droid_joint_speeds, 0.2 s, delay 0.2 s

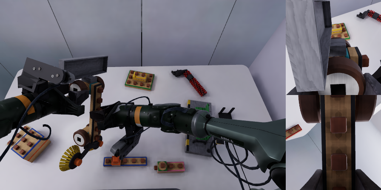R joints 46 98 -52 -59 -30 -99, 255 95 229, 26 90 -34, -70 42 58, 31. L joints -34 58 -50 9 31 -17, 275 136 316, 70 -43 -58, -45 -89 11, 51. Camera 2 -33 704, 55 -1 -83, -2 -100 0

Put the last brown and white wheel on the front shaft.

[0.00, 0.00, 0.00, 0.00, 0.00, 0.00, 1.00, 0.02, 0.02, 0.02, -0.02, -0.04, 0.02, 0.90]
